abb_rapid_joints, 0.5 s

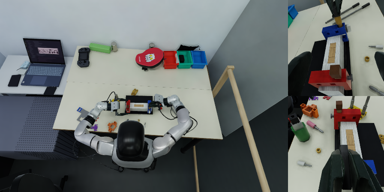R joints -81 -62 108 26 81 -23 66, 311 -88 142, -1 87 -49, 100 2 1, 9. L joints -34 65 -41 -2 -43 -11 -54, 286 67 150, 18 -93 -31, -95 -9 -29, 81. Camera -155 -40 1126, 48 0 -88, 3 -100 2
T_ROB_R: MoveAbsJ [-81.2,-62.3,108.3,25.6,80.9,-22.6,65.8], vmax, fine, tool0;
T_ROB_R: g_MoveTo 8.9;
T_ROB_L: MoveAbsJ [-34.2,65.2,-41.0,-1.6,-42.6,-10.6,-53.9], vmax, fine, tool0;
T_ROB_L: g_MoveTo 80.6;

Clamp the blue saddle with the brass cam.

T_ROB_R: MoveAbsJ [-80.9,-61.9,108.8,25.5,80.2,-22.5,65.3], vmax, fine, tool0;
T_ROB_R: g_MoveTo 0.0;
T_ROB_L: g_MoveTo 81.8;
